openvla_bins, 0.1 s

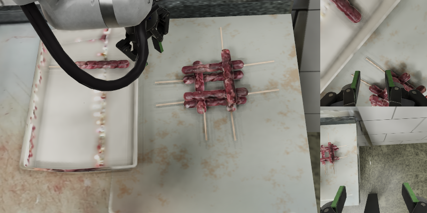R 376 -167 394, 13 1 99, 99 0 -13, 91. L -22 -124 943, 16 50 85, 72 -65 24, 45. Camera 856, -12 -49 -86

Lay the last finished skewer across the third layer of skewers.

128 128 128 128 128 128 255 119 126 131 126 123 118 125
